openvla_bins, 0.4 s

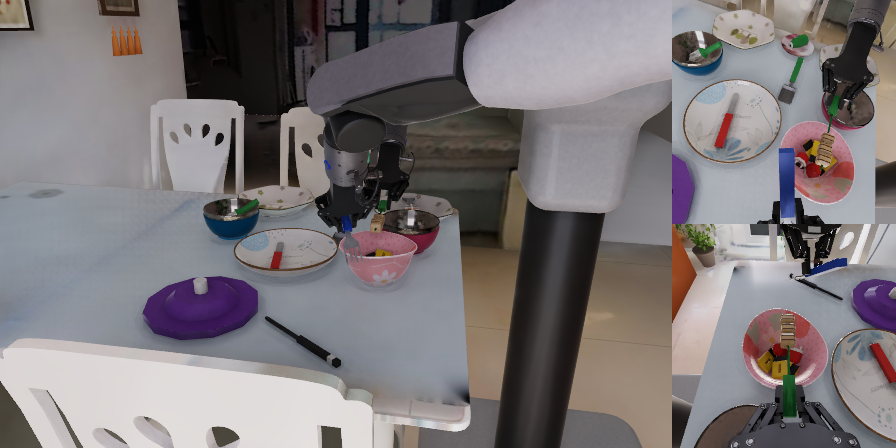R 91 -40 994, -16 83 -54, -98 -7 18, 13. L 16 -3 814, 2 51 86, 98 -19 9, 15. Camera 431, 0 -93 -36

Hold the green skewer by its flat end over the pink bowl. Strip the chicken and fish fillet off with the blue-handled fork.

125 130 125 123 127 128 0 156 72 177 198 158 156 0
